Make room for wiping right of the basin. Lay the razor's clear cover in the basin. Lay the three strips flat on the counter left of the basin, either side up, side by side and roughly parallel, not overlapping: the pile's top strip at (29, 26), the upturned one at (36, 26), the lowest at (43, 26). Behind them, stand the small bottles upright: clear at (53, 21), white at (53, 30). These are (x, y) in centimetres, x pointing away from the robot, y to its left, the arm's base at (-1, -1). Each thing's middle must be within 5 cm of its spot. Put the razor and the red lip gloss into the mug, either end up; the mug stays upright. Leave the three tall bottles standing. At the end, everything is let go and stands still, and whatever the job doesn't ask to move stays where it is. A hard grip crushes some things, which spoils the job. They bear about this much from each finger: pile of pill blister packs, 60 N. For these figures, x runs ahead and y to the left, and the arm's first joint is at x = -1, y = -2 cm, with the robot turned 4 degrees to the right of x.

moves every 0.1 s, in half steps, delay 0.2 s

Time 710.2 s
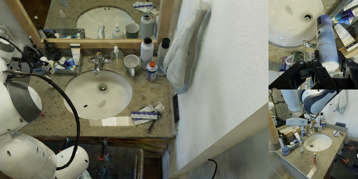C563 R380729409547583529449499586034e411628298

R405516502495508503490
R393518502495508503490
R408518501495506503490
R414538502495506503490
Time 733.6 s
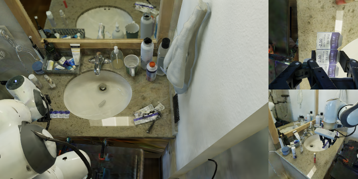C563 R387761349502600502501498600045e429621267

R402488498495502503490
R390488497495502503490
R404492498495502503490
R403508496493502503490
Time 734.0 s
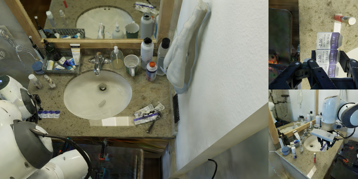C563 R376758348502600503500497600045e427621268

R401524495493504505490
R391536495493502505490
R409532497493502505490
R426556503493502505490
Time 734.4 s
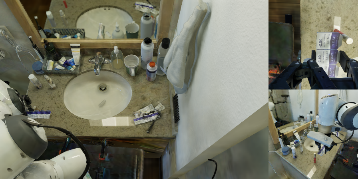C563 R365759346502600503500497600045e423621272

R443578508495502505490
R451598510497502505490
R457586509
R460592508
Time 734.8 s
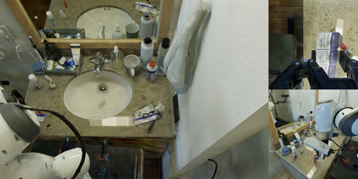C563 R358768345502600501500499600045e417623282

R461592510
R465594511
R469578512
R471572512
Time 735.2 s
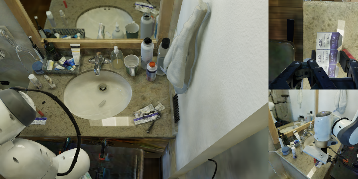C563 R357778344502600501500499600045e411626291

R471562512
R471556512
R473546511
R475542511
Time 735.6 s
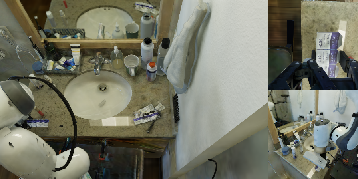C563 R356787345502600500500500600045e407630300

R475538511
R478536510
R478534510
R480534508
